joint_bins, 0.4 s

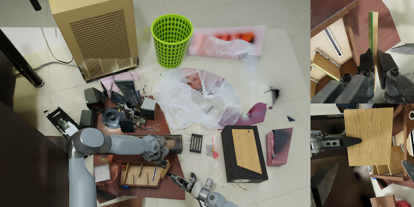R joints -58 34 -32 93 116 -9 -26, 329 -69 184, 47 82 -31, -15 -27 -95, 91. L joints -29 -77 106 -86 -147 32 -15, 376 -40 189, -15 -27 -95, -48 -82 31, 6. Camera 74 -16 1528, 48 3 -88, 2 -100 -2

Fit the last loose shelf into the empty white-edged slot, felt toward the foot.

128 107 132 134 130 126 128 150 127 134 126 108 113 103 93 0
